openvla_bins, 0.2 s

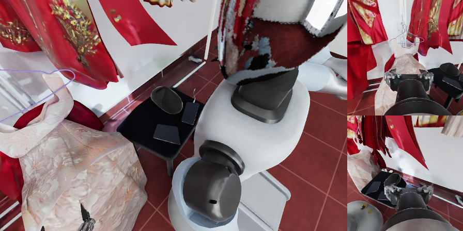R 202 -317 957, -77 22 60, 23 -78 58, 104. L -317 282 520, -53 -50 69, 84 -44 32, 104. Camera 1297, -1 -59 -81

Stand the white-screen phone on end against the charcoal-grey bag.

126 132 129 129 129 124 223 128 128 128 128 128 128 255
